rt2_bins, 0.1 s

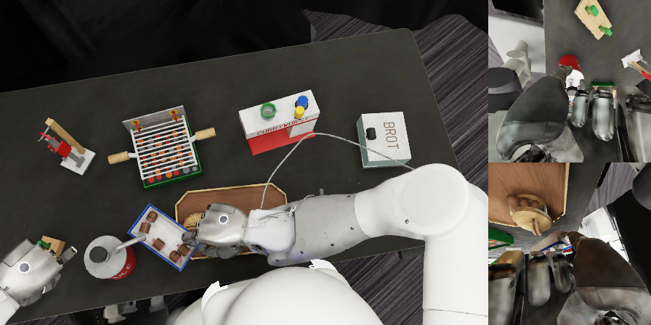R 298 142 85, -13 46 -88, -64 -71 -28, 0, tips -35 -97 192, -33 -102 193, -17 -80 100, 3 -81 94, 21 -87 83. L 278 411 160, 17 7 -98, 86 -51 11, 31, tips -36 83 198, -34 122 198, -12 79 100, 8 81 93, 26 87 83. Camera 179 44 1070, 30 -3 -95, -9 -100 0

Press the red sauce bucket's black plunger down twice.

0 128 117 130 128 128 128 255 128 128 128 128 128 128 128 128 128 128 128 128 128 128 128 129 137 123 135 128 134 159 128 127 128 128 128 128 128 128 128 128 128 128 128 128 128
